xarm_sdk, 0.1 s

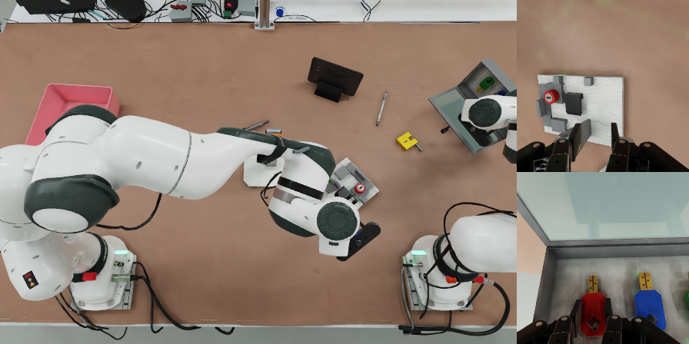R 430 -771 188, 36 -73 -58, 89 45 0, 29. L 109 -184 169, 26 -22 -94, -57 75 -34, 36. Camera -96 30 1036, 36 0 -93, 0 -100 0
right.set_servo_cartesian([429.8, -771.2, 188.3, 179.9, 54.4, 116.6])
right.set_gripper_position(281)
left.set_servo_cartesian([109.4, -184.2, 168.8, -160.1, 4.0, -141.3])
left.set_gripper_position(346)

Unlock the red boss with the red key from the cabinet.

right.set_servo_cartesian([426.6, -764.3, 190.5, 180.1, 54.4, 116.5])
right.set_gripper_position(1)
left.set_servo_cartesian([109.3, -184.2, 168.7, -160.1, 4.0, -141.3])
left.set_gripper_position(342)
